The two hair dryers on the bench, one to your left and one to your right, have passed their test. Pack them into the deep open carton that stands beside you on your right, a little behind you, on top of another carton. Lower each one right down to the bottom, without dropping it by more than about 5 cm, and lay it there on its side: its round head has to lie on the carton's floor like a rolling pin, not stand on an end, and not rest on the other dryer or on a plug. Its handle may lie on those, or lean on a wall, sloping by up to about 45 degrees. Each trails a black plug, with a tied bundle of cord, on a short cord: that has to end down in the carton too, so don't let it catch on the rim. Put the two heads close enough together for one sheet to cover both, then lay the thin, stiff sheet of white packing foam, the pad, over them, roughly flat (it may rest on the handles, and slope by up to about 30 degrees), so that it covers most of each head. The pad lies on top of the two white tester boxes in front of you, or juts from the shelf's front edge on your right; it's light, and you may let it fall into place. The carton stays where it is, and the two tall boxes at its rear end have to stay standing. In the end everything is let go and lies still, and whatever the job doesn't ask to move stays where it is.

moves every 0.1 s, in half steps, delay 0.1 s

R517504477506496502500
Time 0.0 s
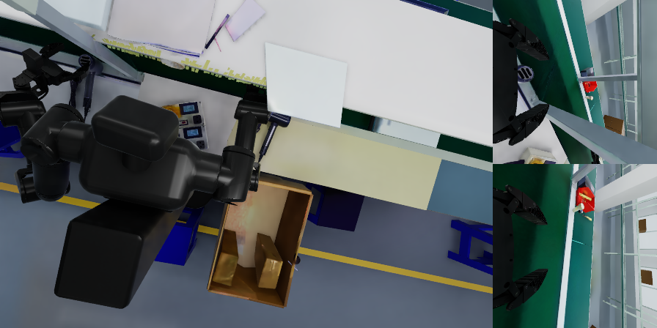C597 R529818343505557582600502493105e511755210 L361793329548558566580500441105e358734208

R534508454512494507500
R550522435512496507500
R536514430511504511500e539478440
R526510425509514515500e529476435
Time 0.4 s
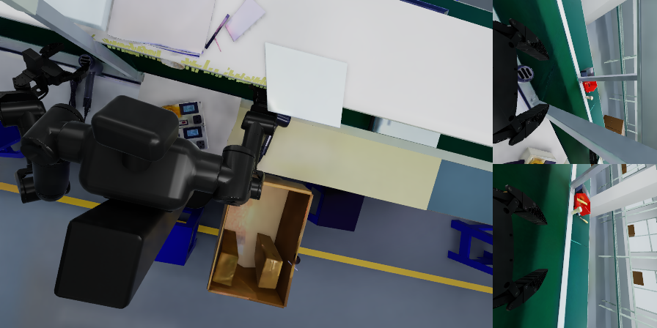C597 R535818335500549587600508496105e514753202 L361793329548558566580500441105e358734208

R516510429507512512500
R510508428507520516500
R514500427507528520500
R514496427503530522500e491472441
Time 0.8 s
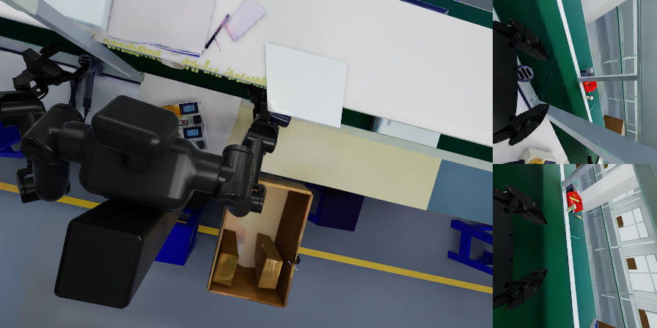C597 R538819321506543590597520484105e514749191 L361793329548558566580500441105e358734208

R520492429501532522500e507468442
R513492435499528522500
R509492436497528524500
R517488443495530524500e496470456
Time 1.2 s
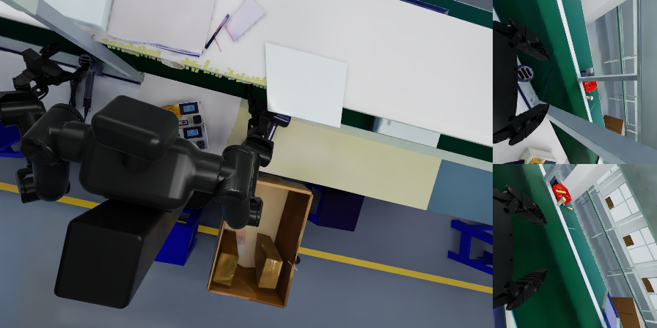C597 R542818307519545588586536463105e511744180 L361793329548558566580500441105e358734208

R517488447493530526500e512468459
R507488452493524524500
R504490456493524524500
R508492458491528526500e509476474
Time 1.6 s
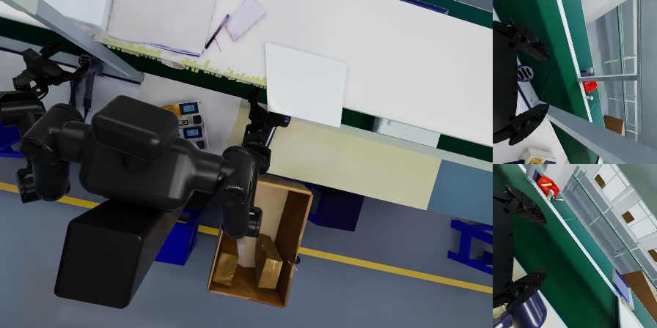C597 R545816296528553580568548444105e510738173 L361793329548558566580500441105e358734208

R508492462489528525500e523476477
R504494468489524523500
R502496468489524523500
R510498468489526521500e515490491
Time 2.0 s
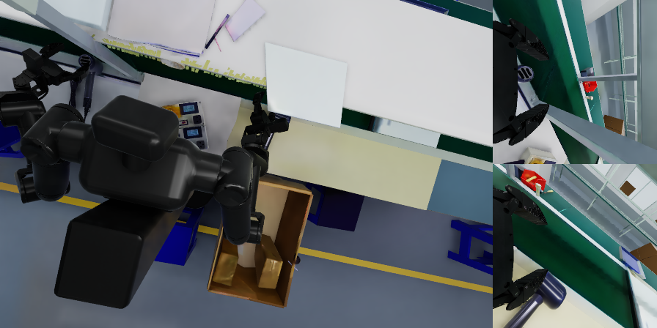C597 R547815288532566568544553428105e511735169 L361793329548558566580500441105e358734208

R512500471487528521500e524492495
R505504472485526521500
R505502474487526521500
R509504476487528519500e512504507
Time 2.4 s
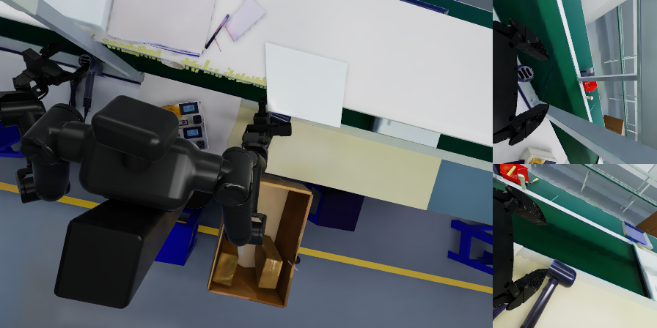C597 R549817281532578553519550415105e513734168 L361793329548558566580500441105e358734208

R511506477487528519500e522506509
R503510478487526519500
R505512476485526519500
R505506490493516512500e517506511
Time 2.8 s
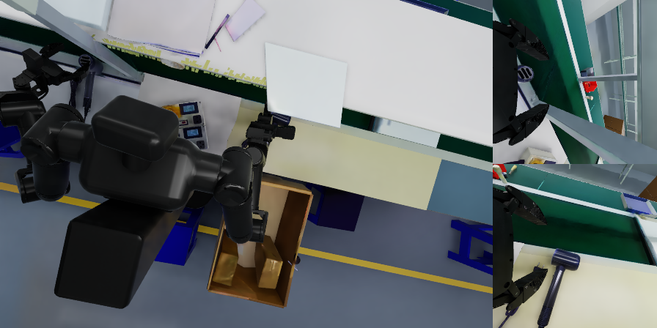C597 R550819274529588537494540409105e514735170 L361793329548558566580500441105e358734208

R506504494496514508500e526504509
R499512484489516511500
R499512488491516510500
R500508494496512506500
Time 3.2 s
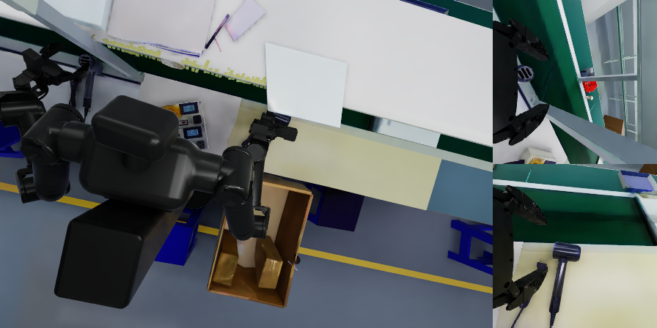C597 R551821271526592528480534408105e516737172 L361793329548558566580500441105e358734208

R500508492496510508500e524502509
R500510492494512508500e530502510
R500510492492512506500
R494510494494512508500
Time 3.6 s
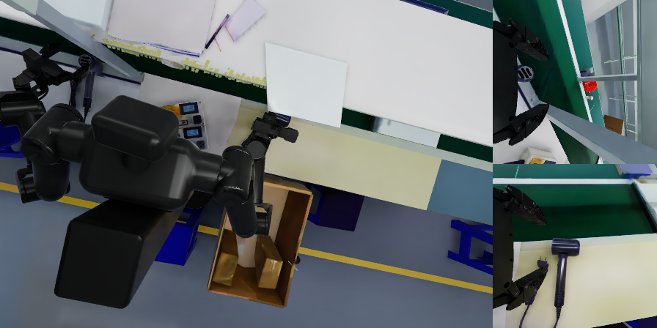C597 R551823269524595522470529409105e518738174 L361793329548558566580500441105e358734208

R498506496498506504500
Re514496501
Re516496501
hold
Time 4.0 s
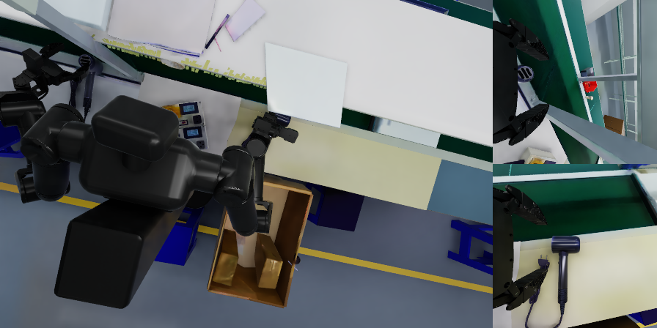C597 R551824268523595519466526410105e519739176 L361793329548558566580500441105e358734208

hold
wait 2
R518516501504498508500
R538530500507496514500
R563534491505496512500
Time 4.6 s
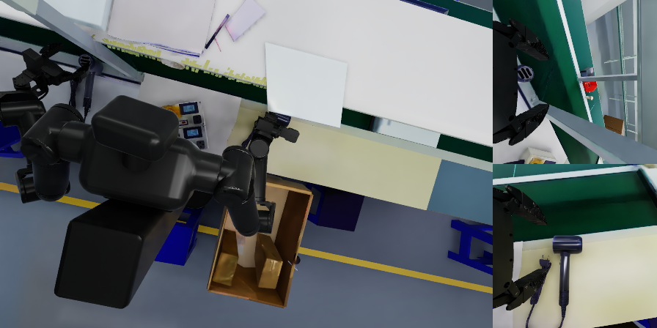C597 R551826269517596522466527410105e522738176 L361793329548558566580500441105e358734208

R561536491505496514500
R560536493507496516500
R560536497509494519500
R554536497509494520500
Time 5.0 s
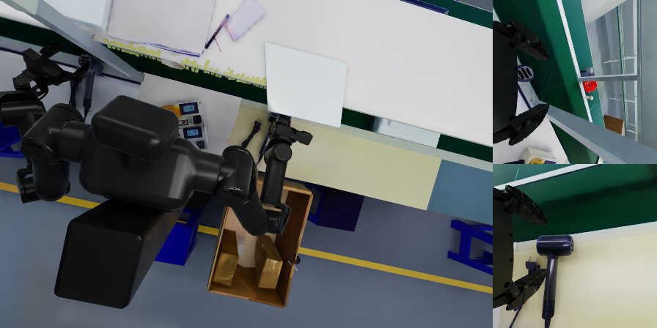C597 R561834268502596528466528410105e532736177 L361793329548558566580500441105e358734208

R546532498507496518500
R536526500505496514500
R522524503507494516500
R512522505509494520500
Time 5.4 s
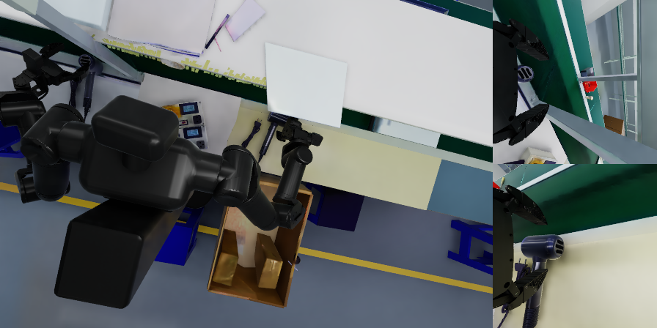C597 R567840269487593534466529410105e541734183 L361793329548558566580500441105e358734208

R512520503505496516500
R510516505505496514500
R500512508507496514500
R502512506505496512500
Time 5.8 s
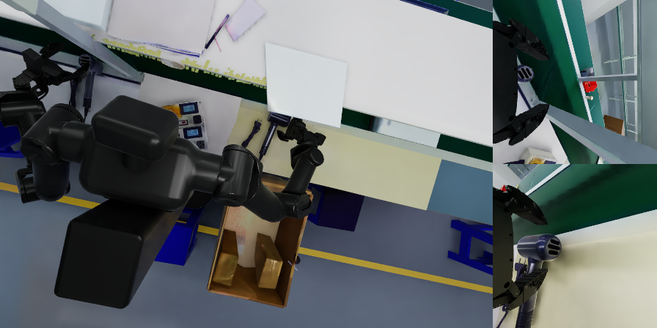C597 R568844269474588539466529411105e547735191 L361793329548558566580500441105e358734208

R500512506502498508500
R504512508
R500508506
R498504504502498500460
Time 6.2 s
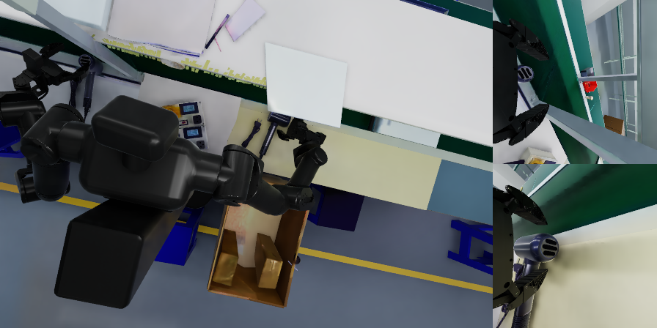C597 R568846271469586540465529411105e549736197 L361793329548558566580500441105e358734208

R498502500500498500460
R502500500500500500460
R502500500500500500460
R502500502500500500460
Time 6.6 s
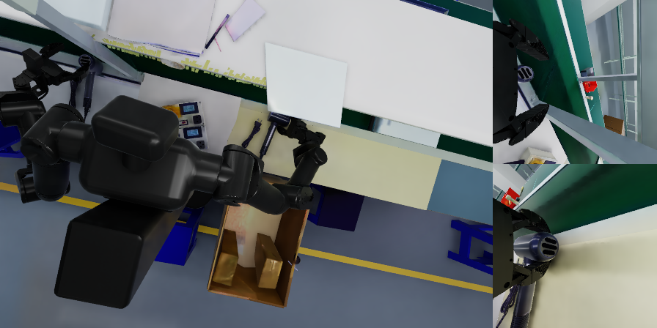C597 R567847271469586540466529411069e549736198 L361793329548558566580500441105e358734208

R502500502500500500460
R502500500500500500460
hold
hold
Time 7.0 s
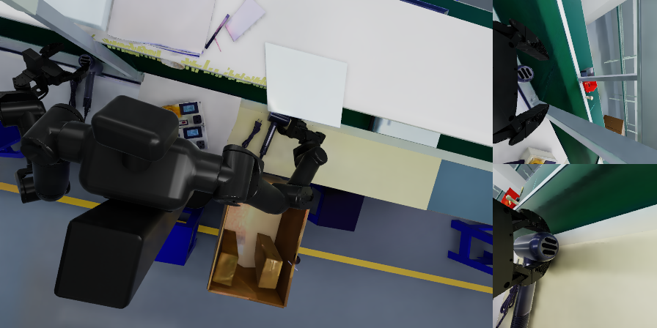C597 R567847271469586540466529411070e549737198 L361793329548558566580500441105e358734208

hold
hold
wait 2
R498482508499494488490
R495462514497486478490
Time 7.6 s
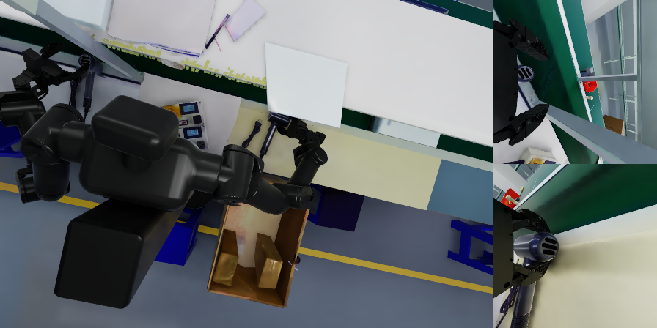C597 R568846271470587539467529410070e549736197 L361793329548558566580500441105e358734208

R487446521497480474490
R485440523498478470490
R481440525500478468490
R479444521502478468490
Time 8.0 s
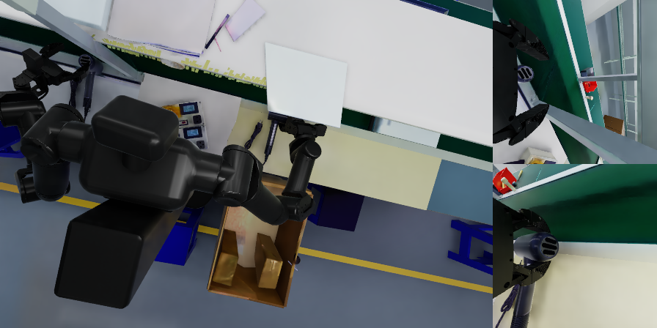C597 R567837274484593533486531406070e548732187 L361793329548558566580500441105e358734208

R479452517504480466490
R481456513504484466490
R480460507504486468490
R478464503504486466490
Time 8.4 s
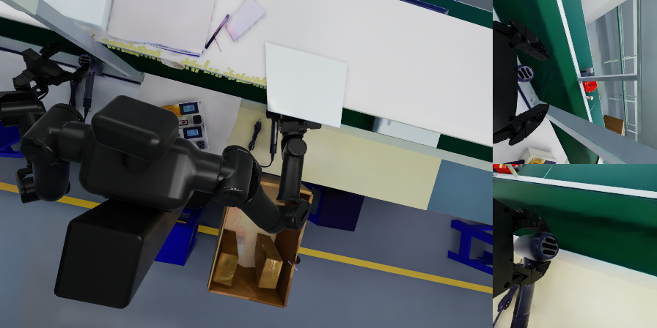C597 R565827277505594534507533406070e544730180 L361793329548558566580500441105e358734208

R476468497506486466490
R472468495508486468490
R473470489508486468490
R471468484508486468490
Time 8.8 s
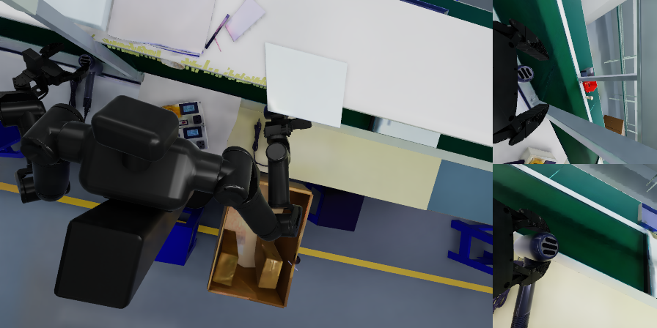C597 R562820277526588539526533409070e539728173 L361793329548558566580500441105e358734208

R469466478508484468490e456482458
R469464476508482470490e456478458
R469462472508484470490
R470458470508484468490
